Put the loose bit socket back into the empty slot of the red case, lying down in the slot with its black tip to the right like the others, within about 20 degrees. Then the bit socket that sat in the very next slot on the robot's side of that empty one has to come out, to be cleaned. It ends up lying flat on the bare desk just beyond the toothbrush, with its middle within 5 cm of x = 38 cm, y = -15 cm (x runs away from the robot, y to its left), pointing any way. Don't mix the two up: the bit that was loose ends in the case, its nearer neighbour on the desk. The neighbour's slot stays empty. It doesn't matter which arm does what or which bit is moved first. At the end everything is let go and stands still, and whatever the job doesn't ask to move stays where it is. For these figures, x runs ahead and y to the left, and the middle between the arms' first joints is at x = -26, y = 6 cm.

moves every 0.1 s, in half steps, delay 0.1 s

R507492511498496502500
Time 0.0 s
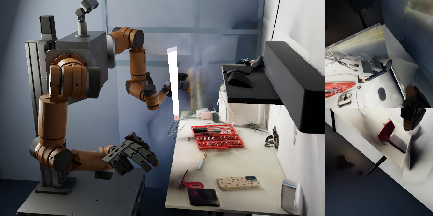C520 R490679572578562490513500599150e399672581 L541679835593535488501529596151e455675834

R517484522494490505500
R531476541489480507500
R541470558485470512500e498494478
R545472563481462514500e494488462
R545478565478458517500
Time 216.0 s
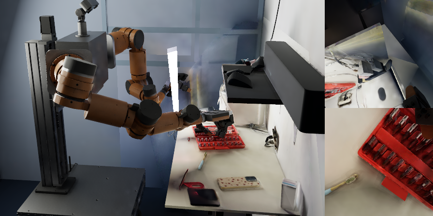C520 R572704707504600504400504498029e477651613 L541679835593535488501529596151e455675834

hold
hold
hold
R500506498498502502500
R499512494
R502508498
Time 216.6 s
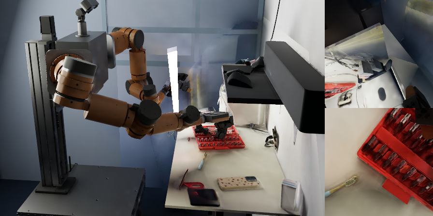C520 R572706707503600503400503499029e476651615 L541679835593535488501529596151e455675834

R502508498
R498506500500502502494
R498504500500502502494
hold
hold
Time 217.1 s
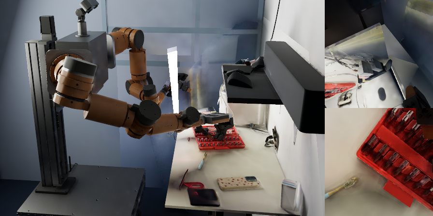C520 R572707707502600503400502500023e476651615 L541679835593535488501529596151e455675834

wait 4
R498502500499502506500
R498504500497504512500
hold
hold
hold
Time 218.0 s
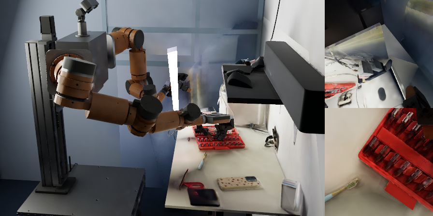C520 R572708706497600502400497502023e478649615 L541679835593535488501529596151e455675834

hold
R500500500500500500494
R498502500500500500494
hold
R500500500
R500502500500500500495
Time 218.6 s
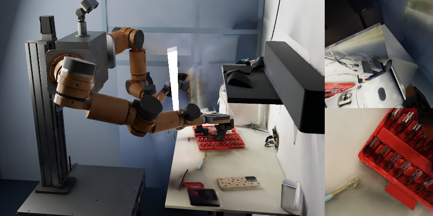C520 R572708706497600502400497502017e478649615 L541679835593535488501529596151e455675834

R500502500500500500495
hold
hold
hold
hold
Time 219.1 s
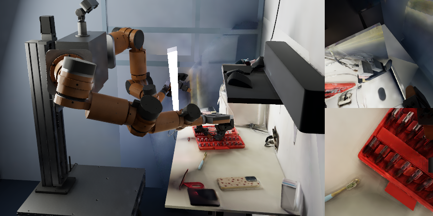C520 R572708707497600502400497502013e478649615 L541679835593535488501529596151e455675834

hold
hold
R502498500
R502496498
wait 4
R500498500
R500496500
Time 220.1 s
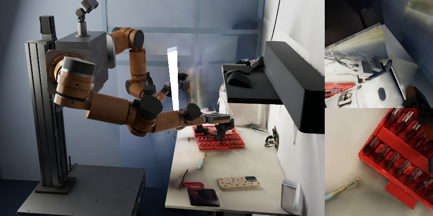C520 R572708706497600502400497502013e478649615 L541679835593535488501529596151e455675834

R500494500
R500494500
R502494500
R502494500
R500496502
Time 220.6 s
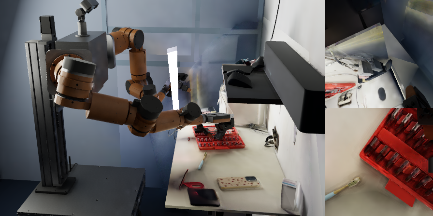C520 R572706706497600502400497502013e479649614 L541679835593535488501529596151e455675834

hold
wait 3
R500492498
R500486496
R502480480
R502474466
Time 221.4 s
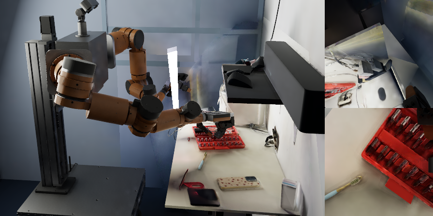C520 R572704705497600502400497502013e480649611 L541679835593535488501529596151e455675834

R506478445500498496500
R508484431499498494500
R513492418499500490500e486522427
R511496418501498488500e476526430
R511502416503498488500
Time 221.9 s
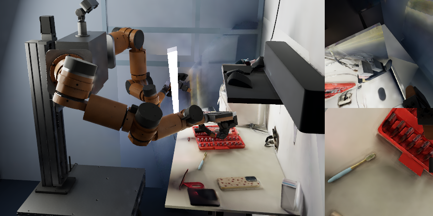C520 R574699688504600501400504500013e480651595 L541679835593535488501529596151e455675834

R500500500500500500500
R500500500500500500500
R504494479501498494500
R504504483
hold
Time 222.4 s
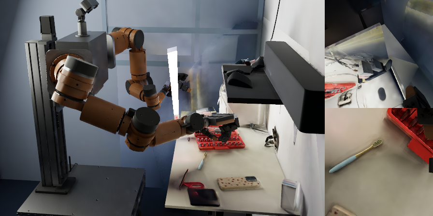C520 R575699682508600502400508499013e478653588 L541679835593535488501529596151e455675834

hold
R497500512498500500517
R495500527496500500517
R490502551490500501500
R485504568486498502500
R485506568490498501500
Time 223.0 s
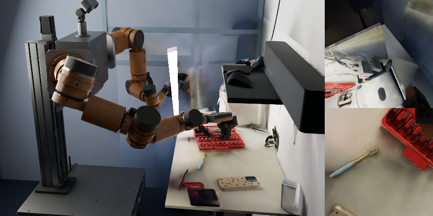C520 R573699689507600496400507499030e478653595 L541679835593535488501529596151e455675834

R492510553494500499500
R492512537
R496512519
R499508508
hold
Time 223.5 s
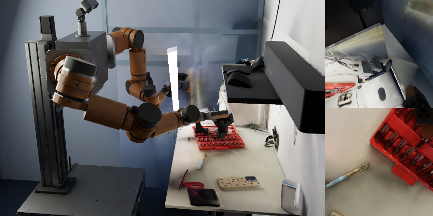C520 R572702699508599492400507498030e478652606 L541679835593535488501529596151e455675834

hold
hold
R500506498512494503500
R500514498525490503500
R503518492512496501500
R501514494
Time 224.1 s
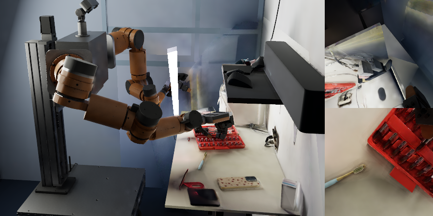C520 R572704700506600503400506495030e479652604 L541679835593535488501529596151e455675834

R500508500
R500506500
hold
hold
hold
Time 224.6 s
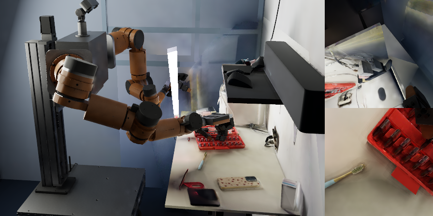C520 R572706699506600503400506495030e478652604 L541679835593535488501529596151e455675834

hold
R500502500
R500504500
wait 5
R500502500
hold
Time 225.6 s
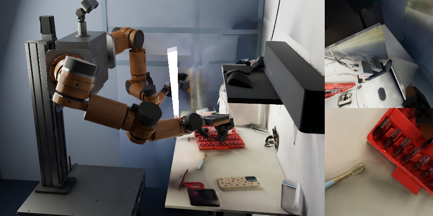C520 R572706699506600503400506495030e478652604 L541679835593535488501529596151e455675834

hold
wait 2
R500502500
R500504500
hold
hold
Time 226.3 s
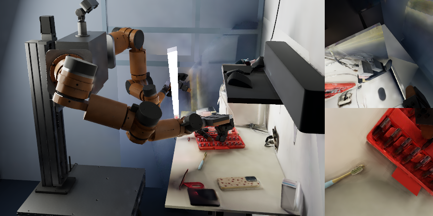C520 R572707699506600503400506495030e478652605 L541679835593535488501529596151e455675834

hold
hold
R502500500492502499500
R502500500486502498500
R500498502492500499500
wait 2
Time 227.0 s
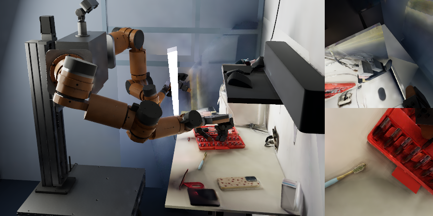C520 R572707699507600496400507495030e478652606 L541679835593535488501529596151e455675834

hold
hold
R502500500
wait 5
R500504500500500500494
R498506500500500500494
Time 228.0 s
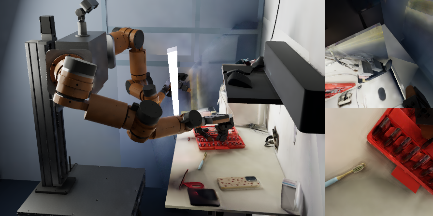C520 R572707699507600496400507495027e479652606 L541679835593535488501529596151e455675834

hold
hold
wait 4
R500502498500500500493
R498502498500500500493
hold
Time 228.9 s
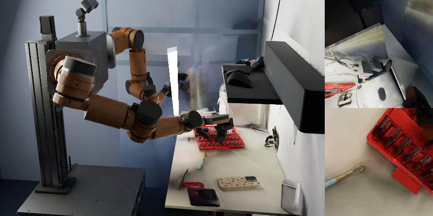C520 R572707699507600496400507495018e478652606 L541679835593535488501529596151e455675834

hold
hold
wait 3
R498502500500500500494
R496502500500500500494
hold
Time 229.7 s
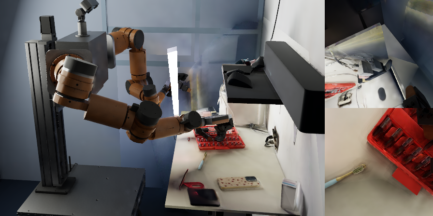C520 R572708699507600496400507495013e478652606 L541679835593535488501529596151e455675834

hold
hold
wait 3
R500498500
R500496500
R500496500
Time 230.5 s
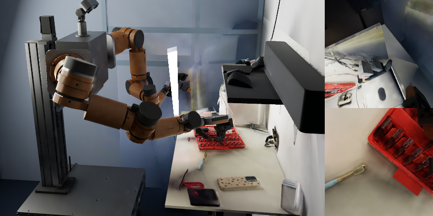C520 R571708699507600496400507495012e478652606 L541679835593535488501529596151e455675834

R500494500
R500494500
R500494500
R500496500
hold
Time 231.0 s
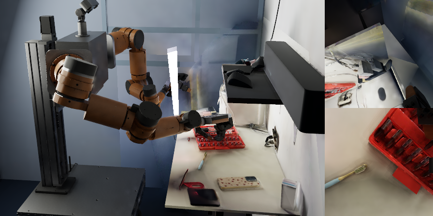C520 R571707699507600496400507495012e478652605 L541679835593535488501529596151e455675834

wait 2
R502496496
R501492492
R502492484
R503492475
R504496479
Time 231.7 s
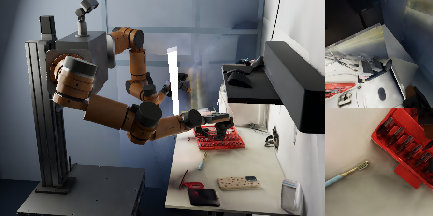C520 R572705696507600496400507495012e479652602 L541679835593535488501529596151e455675834

R504498481
R503496475
R505496471502502500500
R505498473
R505500475
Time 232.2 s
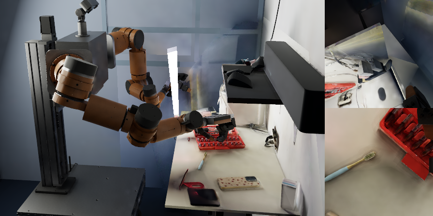C520 R573704690507600497400507496012e479652595 L541679835593535488501529596151e455675834

R505500473
R505498473
R505498473
R505500471
R504500481
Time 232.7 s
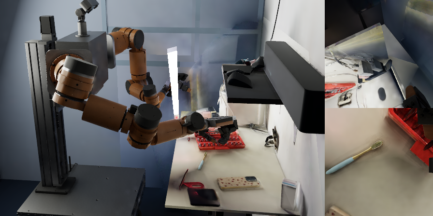C520 R574704683507600497400507496012e480651589 L541679835593535488501529596151e455675834

R504500483
R504500477502500498500
R505502473
R505504471
R505502471
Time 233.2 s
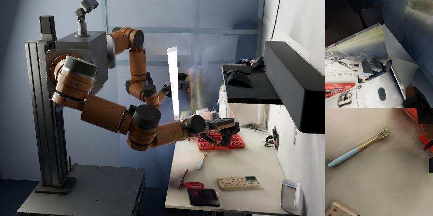C520 R575704677508600498400508496012e480650584 L541679835593535488501529596151e455675834

R502500482
R502502482
R503504475
R505504471
R505502473
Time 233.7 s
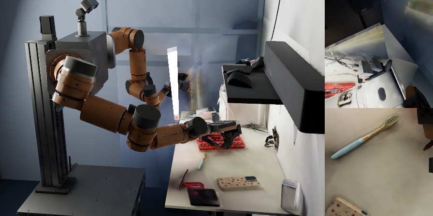C520 R576704670508600498400508496012e480649579 L541679835593535488501529596151e455675834

R504502477
R504504477
R503506475
R504506477502500498500
R504504479
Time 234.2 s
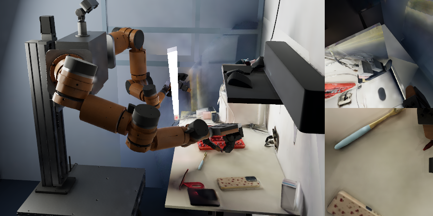C520 R577705664508600498400508496012e480648575 L541679835593535488501529596151e455675834

R502506482
R502504486
R502504486
R502506486
R501506488
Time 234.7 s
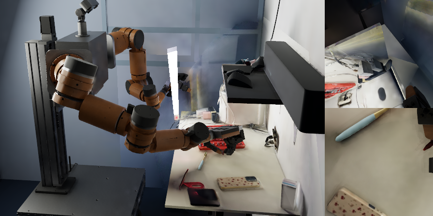C520 R578706660509600499400509496012e479648572 L541679835593535488501529596151e455675834

R501504490
R501504490
R501502492
R499504494e492510499
R499504494e490510499
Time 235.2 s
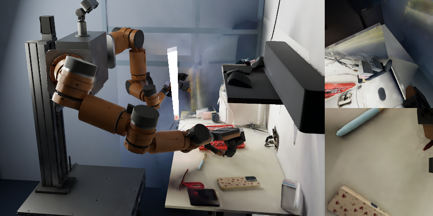C520 R578708657509600499400509496012e478648571 L541679835593535488501529596151e455675834

R501502494
R501504494
R501504494
R499504494
R500504496
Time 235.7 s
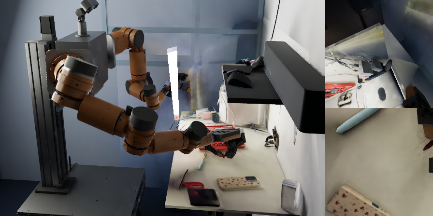C520 R578708656509600499400509496012e477649571 L541679835593535488501529596151e455675834

R500502496
R500502496
hold
R500502498
R500504496
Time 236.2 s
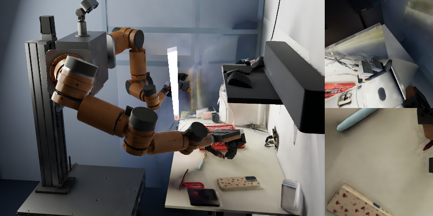C520 R578709655509600499400509496012e477649571 L541679835593535488501529596151e455675834

R500504496e490510503
R500504496e490510503
R502502496
R500504498
R500504498
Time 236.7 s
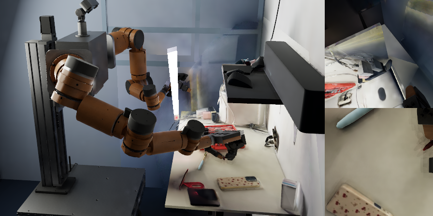C520 R578710654509600499400509496012e476650571 L541679835593535488501529596151e455675834

hold
hold
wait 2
R500502500
R500504500
R500504500
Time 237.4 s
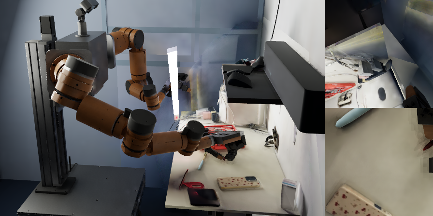C520 R578710654509600499400509496012e476651571 L541679835593535488501529596151e455675834

R500504500
R500506500
R500504500
R500504500
R500500500
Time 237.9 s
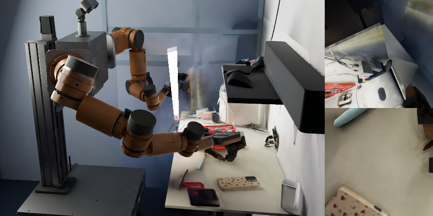C520 R578711654509600499400509496012e475651572 L541679835593535488501529596151e455675834

R500500500
R500500500
R500498500
hold
hold
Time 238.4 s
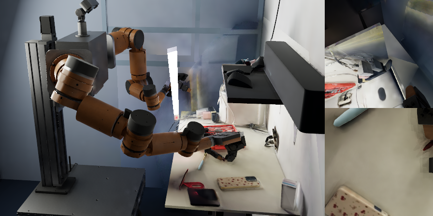C520 R578712654509600499400509496012e475651572 L541679835593535488501529596151e455675834

R500500500
hold
hold
hold
hold
R500502500
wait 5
R502498500500500500506
R502492500500500500506
R502492500500500500507
R504494500500500500505
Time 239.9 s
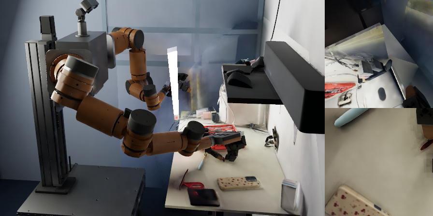C520 R578711654509600499400509496021e476651571 L541679835593535488501529596151e455675834

R504496500500500500507
R502496500500500500505
R500496500
R498496500
R498486500
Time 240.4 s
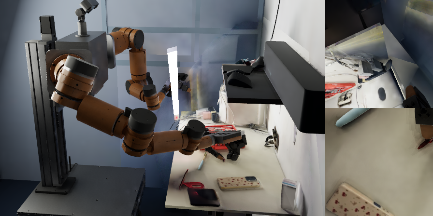C520 R579710654509600499400509496030e477649570 L541679835593535488501529596151e455675834

R498476500
R500458500
R500444500
R502464500
R502492500
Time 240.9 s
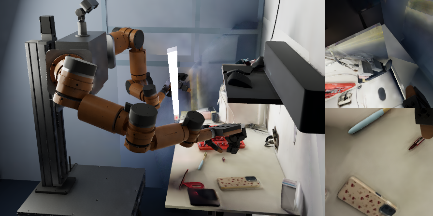C520 R578700654509600499400509496030e479644566 L541679835593535488501529596151e455675834

hold
hold
R493494509
R486488520500502500500
R471482543500506500500
R455478565500508500500
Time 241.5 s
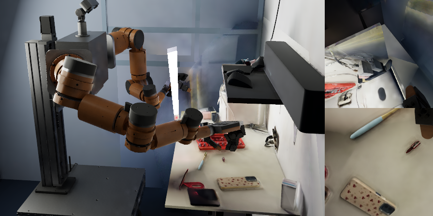C520 R576698657509600498400509498030e478645567 L541679835593535488501529596151e455675834

R441482587502512500500
R434488600502516500500e449584588
R429494608502518502500e436588616
R429502606504520504500
R429504608504516502500
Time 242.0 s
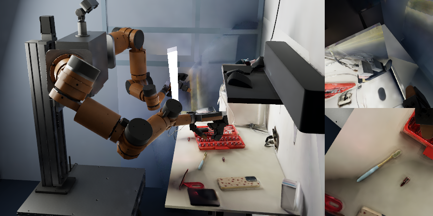C520 R561695680509600496401509514030e468660587 L541679835593535488501529596151e455675834

R431508608502516502500
R442512593500514500500e440518617
R447514584502510500500e447506600
R459518563502508502500
R467516552
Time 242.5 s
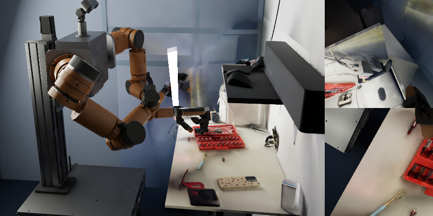C520 R546698704508600496404509528030e455667617 L541679835593535488501529596151e455675834

R480514534500502500500
R490512519
R495506509
hold
hold
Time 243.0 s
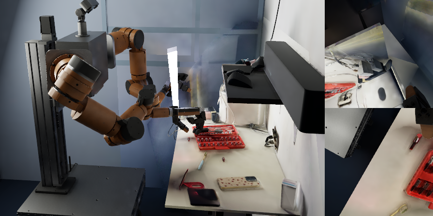C520 R542700711508600496405509529030e452666624 L541679835593535488501529596151e455675834

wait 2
R490506501500500502506
R480510500500500504506
R484516502
R492524501
R496518500
R500510500e514496496
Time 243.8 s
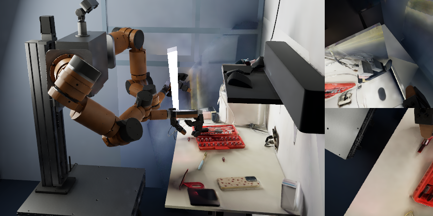C520 R539704711506600497405507529036e450666624 L541679835593535488501529596151e455675834

R500506500e516496496
hold
hold
hold
R500500498500510500500
R498500496500520500500
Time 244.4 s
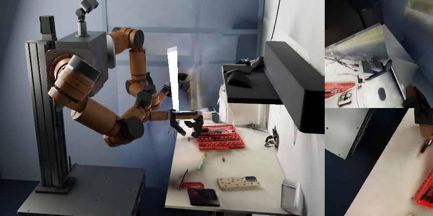C520 R539706711506600496405507531036e451666624 L541679835593535488501529596151e455675834

R496498500500522500500
R496498500500522500500
R496500502500510500500
R498504504
R500506500
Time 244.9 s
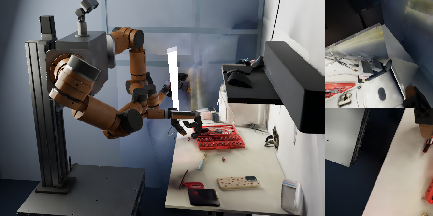C520 R538706710506600496411507546036e449662634 L541679835593535488501529596151e455675834

R500504500
Re512496499
Re512496499
hold
hold
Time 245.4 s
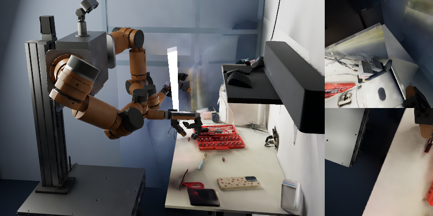C520 R538707710506600495411507545036e450662634 L541679835593535488501529596151e455675834

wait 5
R498504502
R498508502
R500504500
hold
hold
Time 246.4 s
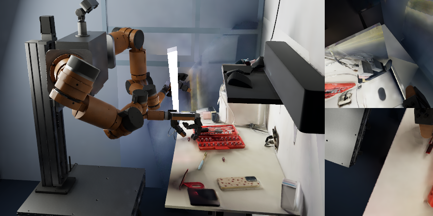C520 R538708710506600496411507545036e450661634 L541679835593535488501529596151e455675834

hold
R500504500
R500506500
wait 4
R498498500
R498496500
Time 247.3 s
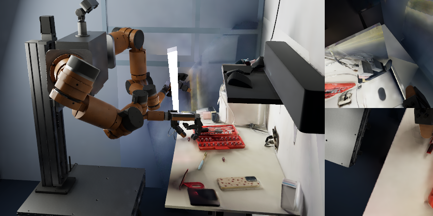C520 R538708710506600495411507545036e450661634 L541679835593535488501529596151e455675834

R498498500
R496500500
R496502500
R498504500
hold
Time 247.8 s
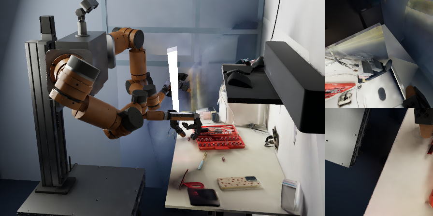C520 R537708710506600496411507545036e450662634 L541679835593535488501529596151e455675834

hold
hold
hold
hold
R500502500
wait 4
R500502500
R500504500
hold
